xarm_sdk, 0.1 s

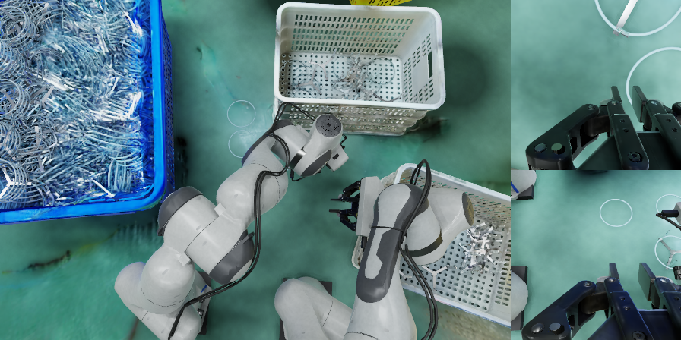R 288 -242 314, 6 64 -76, 100 -8 1, 27. L 476 -214 79, -2 -4 -100, 100 -4 -2, 18. Camera 162 -52 1317, 21 4 -98, 7 -100 -2
right.set_servo_cartesian([288.0, -241.8, 314.2, 179.2, -40.2, 85.8])
right.set_gripper_position(258)
left.set_servo_cartesian([476.1, -214.3, 78.8, -178.8, 2.3, 87.5])
left.set_gripper_position(178)

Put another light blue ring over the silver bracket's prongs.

right.set_servo_cartesian([290.1, -242.8, 313.6, 179.6, -40.2, 85.6])
right.set_gripper_position(254)
left.set_servo_cartesian([489.8, -231.0, 54.0, -179.6, -0.2, 89.5])
left.set_gripper_position(171)
